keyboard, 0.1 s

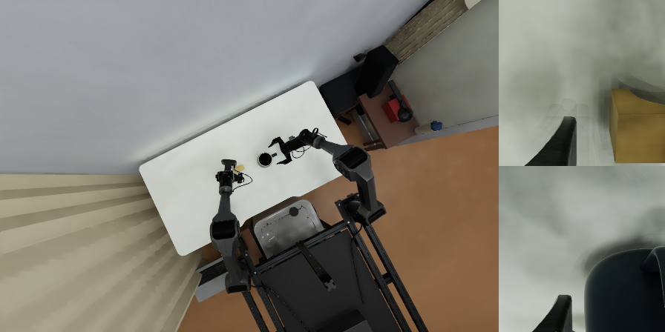R 143 990 122, -58 76 -28, 44 0 -90, 99. L -107 1018 -5, -1 100 0, 100 1 -8, 84. Camera 1048, 0 100 6, 100 0 0

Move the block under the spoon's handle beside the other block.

L> f1
